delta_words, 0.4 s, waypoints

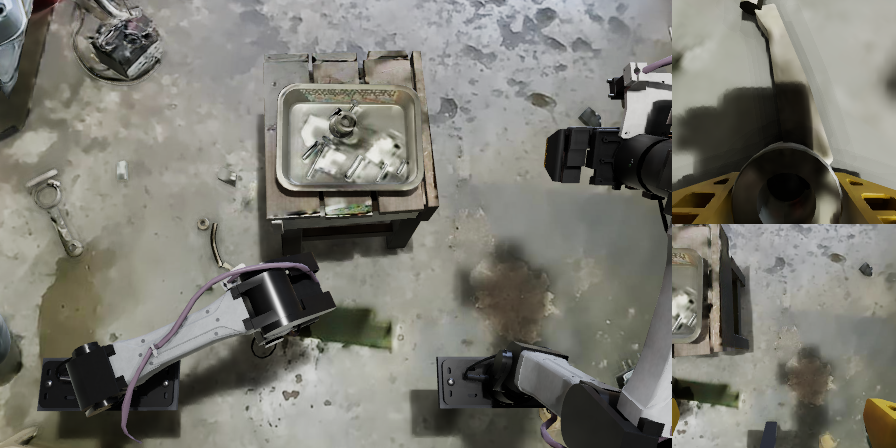R 355 658 273, -1 87 49, 100 0 1, 94. L -122 1289 180, -27 85 46, 82 -5 57, 42. Camera 976, 5 96 26, 100 -5 0

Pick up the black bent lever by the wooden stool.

R right 0 open 1 L left 2 near 1 tipleft 1 close 42
